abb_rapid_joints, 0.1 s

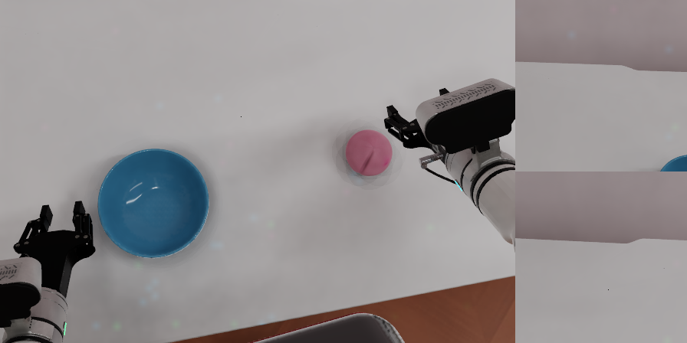R joints 48 74 -5 119 -9 -70 -59, 359 -214 166, 67 7 -74, 13 -99 3, 62. L joints -32 -82 21 -110 42 81 39, 312 240 144, 78 -11 -61, -7 -99 8, 34. Camera 109 36 1068, 22 -4 -97, -18 -98 0
T_ROB_R: MoveAbsJ [48.0,74.3,-5.4,119.3,-9.3,-70.1,-58.6], vmax, fine, tool0;
T_ROB_R: g_MoveTo 62.0;
T_ROB_L: MoveAbsJ [-32.2,-81.7,20.7,-110.2,42.4,80.6,39.1], vmax, fine, tool0;
T_ROB_L: g_MoveTo 34.0;

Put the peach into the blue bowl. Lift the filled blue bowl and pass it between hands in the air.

T_ROB_R: MoveAbsJ [55.6,72.6,-3.4,122.6,5.6,-66.0,-61.8], vmax, fine, tool0;
T_ROB_L: MoveAbsJ [-33.7,-80.3,21.5,-118.7,37.4,81.4,43.7], vmax, fine, tool0;
T_ROB_L: g_MoveTo 34.3;
